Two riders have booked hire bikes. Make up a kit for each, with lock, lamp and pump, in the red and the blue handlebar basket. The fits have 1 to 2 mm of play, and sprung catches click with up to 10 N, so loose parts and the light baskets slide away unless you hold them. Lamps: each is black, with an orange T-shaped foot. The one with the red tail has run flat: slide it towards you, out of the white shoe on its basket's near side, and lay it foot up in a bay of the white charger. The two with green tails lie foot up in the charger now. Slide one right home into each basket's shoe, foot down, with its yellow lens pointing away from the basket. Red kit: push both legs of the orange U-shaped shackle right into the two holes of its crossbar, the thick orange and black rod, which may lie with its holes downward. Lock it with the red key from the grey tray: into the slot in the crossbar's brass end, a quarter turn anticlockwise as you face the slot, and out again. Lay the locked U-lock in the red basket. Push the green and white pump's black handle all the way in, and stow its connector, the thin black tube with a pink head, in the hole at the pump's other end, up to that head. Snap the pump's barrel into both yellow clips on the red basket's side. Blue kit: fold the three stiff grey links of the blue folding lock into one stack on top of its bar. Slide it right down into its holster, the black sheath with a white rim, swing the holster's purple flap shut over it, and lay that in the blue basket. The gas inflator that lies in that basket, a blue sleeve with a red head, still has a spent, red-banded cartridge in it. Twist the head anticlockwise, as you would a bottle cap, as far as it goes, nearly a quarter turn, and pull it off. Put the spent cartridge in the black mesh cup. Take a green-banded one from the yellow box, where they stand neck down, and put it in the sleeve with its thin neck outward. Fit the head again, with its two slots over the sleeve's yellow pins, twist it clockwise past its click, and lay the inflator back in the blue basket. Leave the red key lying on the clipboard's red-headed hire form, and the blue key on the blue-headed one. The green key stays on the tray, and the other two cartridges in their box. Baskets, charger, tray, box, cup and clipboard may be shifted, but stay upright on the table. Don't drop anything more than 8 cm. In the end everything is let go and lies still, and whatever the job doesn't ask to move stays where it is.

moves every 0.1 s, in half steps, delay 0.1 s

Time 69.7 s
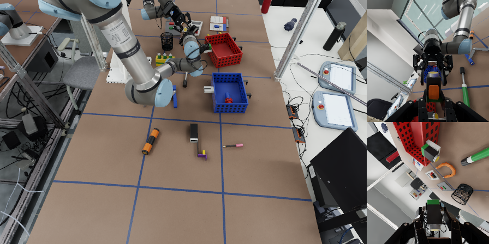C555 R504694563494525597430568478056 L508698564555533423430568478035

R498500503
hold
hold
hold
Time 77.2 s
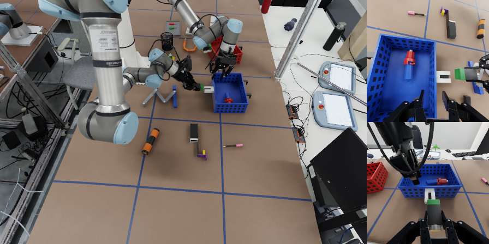C555 R519730475571571500501500400035 L547728487480594474402479499034

L475554490500500500487
L481538492
L485524493
L489514494
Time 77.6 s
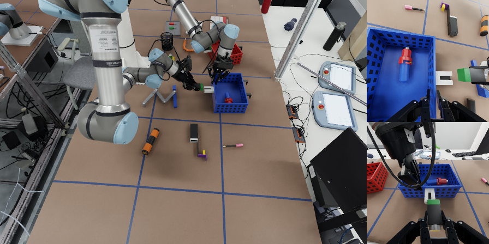C555 R519729475571571500501500400035 L545734486480594474402479499021

L491508495
L492504497
L494502498
L497502498
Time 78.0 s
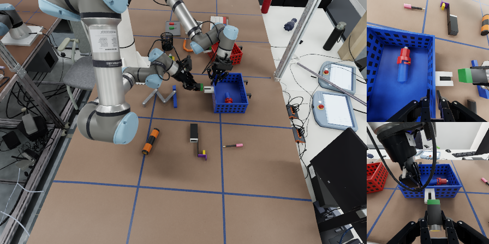C555 R519729475571571500501500400035 L544735486480594474402479499021

hold
hold
hold
hold
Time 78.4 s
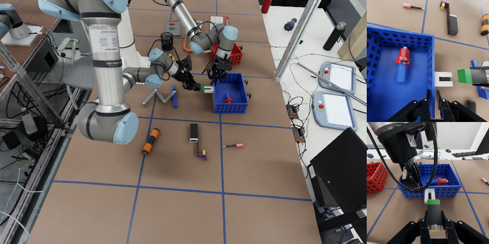C555 R519729475571571500501500400035 L544735485480594474402479499021

hold
R502502507501500496490
R506506512502500491490
R512506514502500488490
R516508515502500488490
R520506511501500493490
